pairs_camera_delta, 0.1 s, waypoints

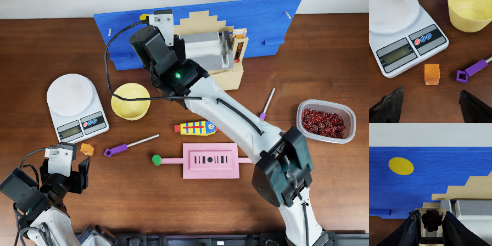R -57 -212 782, -8 -63 77, 99 -11 1, 19. L -291 99 826, 12 -49 86, 99 14 -6, 62. Camera 895, -1 -35 -94

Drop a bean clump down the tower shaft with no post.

R: rotation rx=+0.0 ry=-0.2 rz=+0.1 grip=+13 | L: position x=+0 y=+0 z=+0 rotation rx=+0.1 ry=-0.2 rz=+0.1 grip=+1
